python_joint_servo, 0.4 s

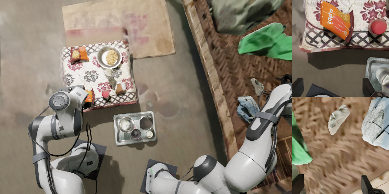R joints -6 19 -27 -66 17 106 71, 674 -572 635, 39 -8 -92, -89 20 -40, 88. L joints 31 -50 -15 -157 -12 107 -5, 287 345 401, -1 0 -100, 48 -88 0, 88. Camera 289 115 1386, 17 -10 -98, 28 -95 15
right.servo_j([-0.097, 0.340, -0.476, -1.146, 0.293, 1.844, 1.234])
right.gripper.move(0.088)
left.servo_j([0.536, -0.870, -0.261, -2.740, -0.205, 1.873, -0.084])
left.gripper.move(0.088)

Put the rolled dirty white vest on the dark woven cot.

right.servo_j([-0.065, 0.275, -0.480, -1.237, 0.251, 1.852, 1.235])
